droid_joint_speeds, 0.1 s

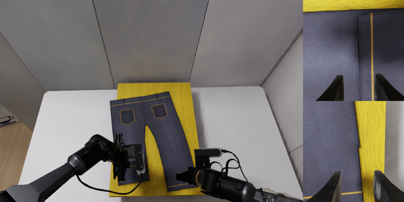R joints 59 74 -37 -25 51 72, 173 -154 137, 33 -1 -94, 1 -100 2, 29. L joints -38 87 -52 -8 46 52, 226 100 144, 12 -23 -96, -99 -10 -10, 29. Camera -12 15 941, 53 -1 -85, -2 -100 0

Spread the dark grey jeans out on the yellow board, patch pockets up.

[0.00, 0.00, 0.00, 0.00, 0.00, 0.00, 0.70, 0.00, 0.00, -0.01, 0.00, 0.01, 0.00, 0.70]
